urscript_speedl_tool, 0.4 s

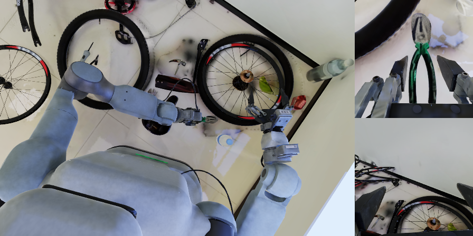R 301 682 133, 1 28 96, 100 0 -1, 101. L 122 1126 55, 56 83 -2, -3 0 -100, 44. Camera 1204, 1 100 5, 100 -1 0

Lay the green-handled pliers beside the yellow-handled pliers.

speedl(in_tool([0.000, 0.000, 0.000, 0.00, 0.00, 0.00]), a=5) # right
rq_move(0) # right
speedl(in_tool([-0.001, -0.001, 0.020, 0.00, 0.00, 0.00]), a=5) # left
rq_move(146) # left
